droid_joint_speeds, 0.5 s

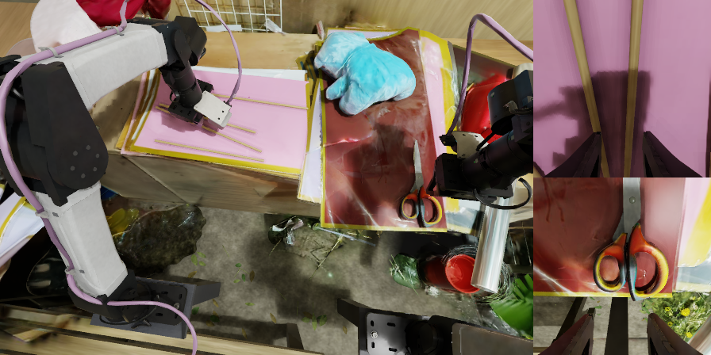R joints -7 92 66 -65 -1 -4, 271 -308 114, -1 2 -100, -4 -100 -2, 33. L joints -7 128 103 -62 -3 100, 437 232 62, 5 4 -100, -95 30 -3, 27. Camera 87 -12 585, 36 10 -93, 12 -99 -6

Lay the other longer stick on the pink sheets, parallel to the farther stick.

[0.00, 0.01, 0.01, -0.01, 0.00, 0.00, 0.63, 0.00, 0.01, -0.01, 0.01, 0.00, 0.00, 0.69]
